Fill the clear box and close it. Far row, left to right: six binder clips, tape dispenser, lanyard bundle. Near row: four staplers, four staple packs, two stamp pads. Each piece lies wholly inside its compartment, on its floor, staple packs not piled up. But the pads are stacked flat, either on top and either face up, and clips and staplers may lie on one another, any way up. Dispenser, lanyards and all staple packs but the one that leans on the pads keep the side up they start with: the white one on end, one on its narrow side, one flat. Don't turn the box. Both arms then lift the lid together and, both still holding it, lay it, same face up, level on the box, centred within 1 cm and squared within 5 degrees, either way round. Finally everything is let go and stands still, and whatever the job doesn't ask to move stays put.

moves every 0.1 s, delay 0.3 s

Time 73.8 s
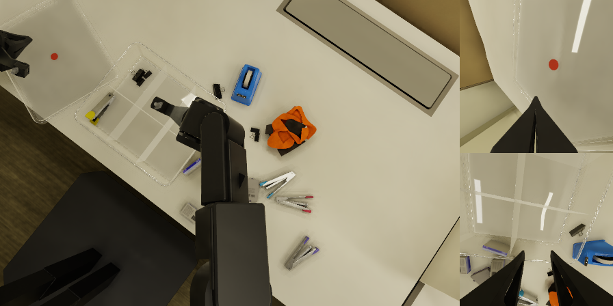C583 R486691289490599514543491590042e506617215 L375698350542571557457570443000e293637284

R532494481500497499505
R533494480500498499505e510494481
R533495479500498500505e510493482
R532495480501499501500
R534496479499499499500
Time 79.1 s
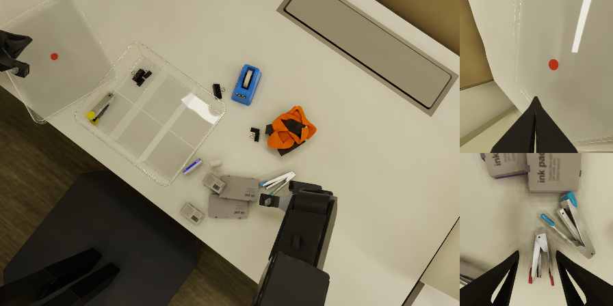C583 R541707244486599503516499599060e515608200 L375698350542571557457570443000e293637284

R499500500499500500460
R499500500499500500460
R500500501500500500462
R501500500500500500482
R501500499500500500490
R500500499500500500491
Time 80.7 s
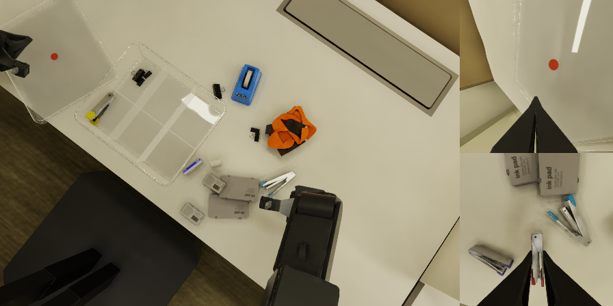C583 R540696242489599499524504597017e518603195 L375698350542571557457570443000e293637284

R462494521503513503490
R463491521503513502490
R467489521502513501490
R466490519502513501490e500502498
R465491518501513500490
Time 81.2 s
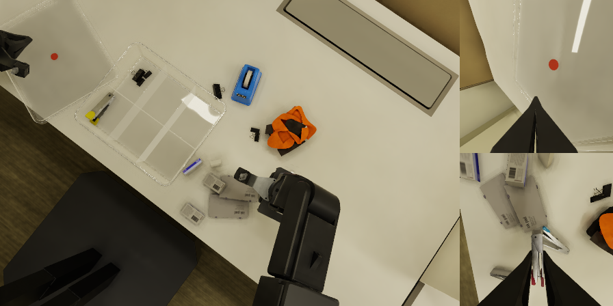C583 R523691252490599503550503587017e518608189 L375698350542571557457570443000e293637284

R464491513499511500490
R463490514500511501490
R461492514500511501490
R458493515501511502490
R455492518501511502490
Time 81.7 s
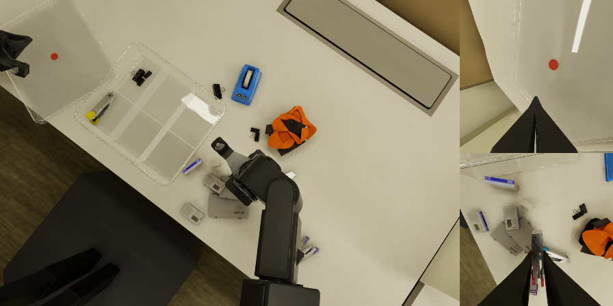C583 R511688261492600506571501570017e518611189 L375698350542571557457570443000e293637284

R453492519501510502490
R454491521502510503490
R456491520502512503490
R457493519502512502490
R456493518502511502490e491504523
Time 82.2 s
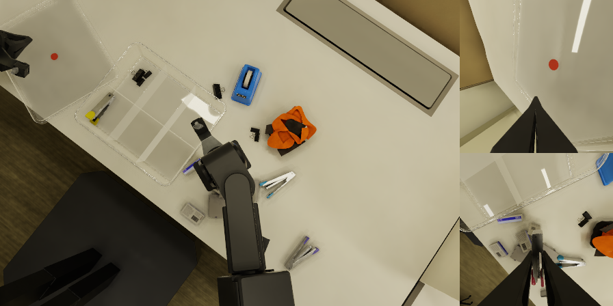C583 R494687268496600505589501546017e515616193 L375698350542571557457570443000e293637284

R456493519501511502490e490501527
R458494516500511501490
R460489521502512501490
R459491520502511501490e485499532
R460493519501511501490e484496534
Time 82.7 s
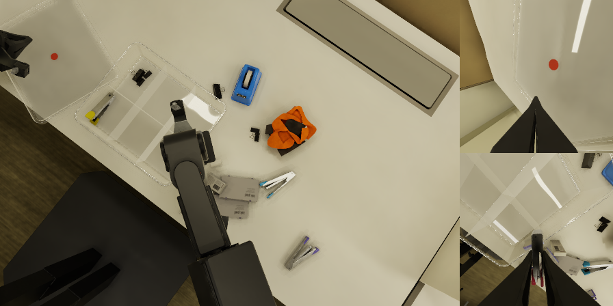C583 R479688274497600505598502520017e510621202 L375698350542571557457570443000e293637284

R461493516499511500490
R463488521501512500490
R463488522502512500490
R465491521502513500490e476492536
R466494520501513500490e475489536
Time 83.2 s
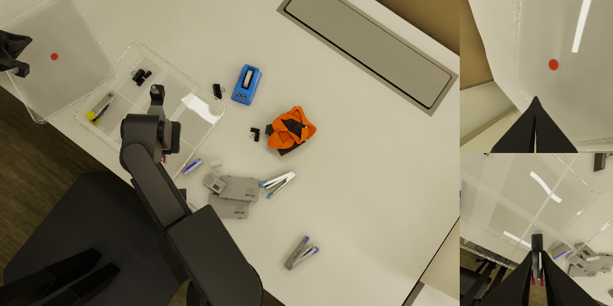C583 R460688283498600504599502490017e500624218 L375698350542571557457570443000e293637284

R472494520499513498490
R472492523501515499490
R471493522501515500490
R481494514500508501490e481491520
R484495513500508501490e483490518
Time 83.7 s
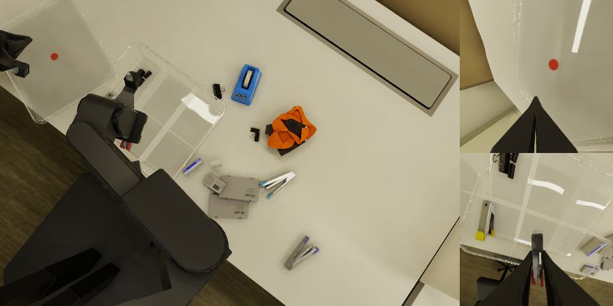C583 R444687289501600504594501467017e489625232 L375698350542571557457570443000e293637284

R490494513500510498490
R487492517501509498490
R486491513501505500490
R492497510501504500490
R498502507501505500490
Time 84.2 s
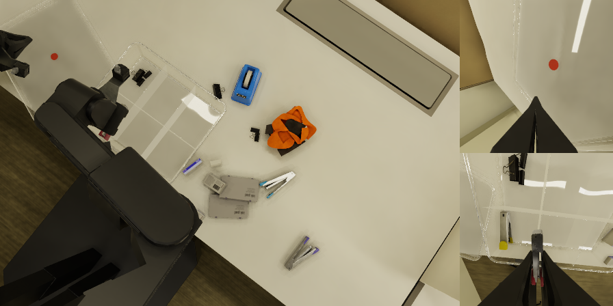C583 R433687295502600503586500449017e477625241 L375698350542571557457570443000e293637284

R497503507500505500490
R492503504500503502490e492501504
R491503504500503501490
R494502503499503501490
R494504504500503501490
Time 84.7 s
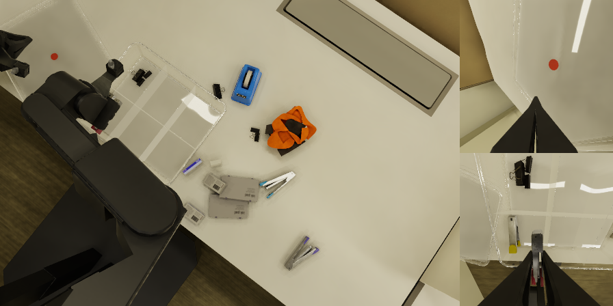C583 R430688298503600504583500445017e472625244 L375698350542571557457570443000e293637284

R494503503
R496501501
R499497503
R499497503
R499497503
